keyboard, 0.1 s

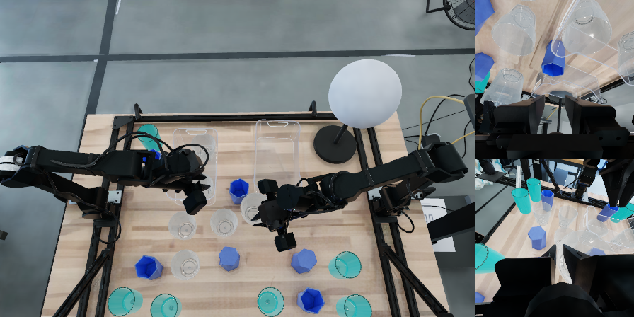R 45 827 204, -73 67 -13, -26 -9 96, 10. L -100 811 314, 63 75 20, -41 10 90, 28. Camera 1018, -1 90 43, 100 1 0

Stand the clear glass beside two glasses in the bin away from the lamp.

R> d1 f3 x10 L> a1 f3 w2
